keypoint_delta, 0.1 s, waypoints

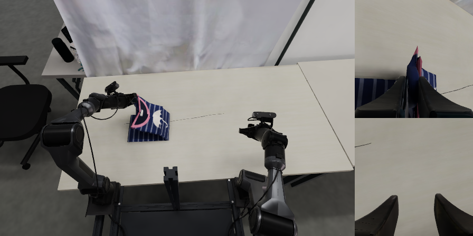R 324 768 394, 10 80 59, 99 -1 -15, 37. L -235 786 571, 49 70 52, 82 -58 1, 12. Camera 939, -2 86 51, 100 2 0

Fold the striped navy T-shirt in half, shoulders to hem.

R501500501494502498503502498 L484524502493504500512491502
